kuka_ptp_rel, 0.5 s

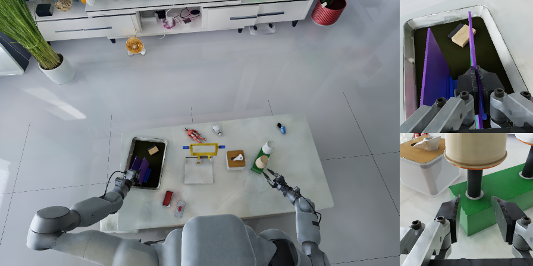R joints -83 52 38 65 31 21 -47, 405 -407 91, 80 46 -38, 50 -87 0, 36. L joints -43 -20 138 -100 -89 -24 -5, 448 380 163, 68 -25 -69, -34 -94 0, 3. Camera 69 29 1474, 42 -2 -91, -7 -100 -1

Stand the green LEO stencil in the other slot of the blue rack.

R: GRIP(36.3)
L: PTP_REL {A1 7.44, A2 -3.45, A3 -3.09, A4 3.29, A5 -2.09, A6 -4.39, A7 -0.24}
L: GRIP(24.0)
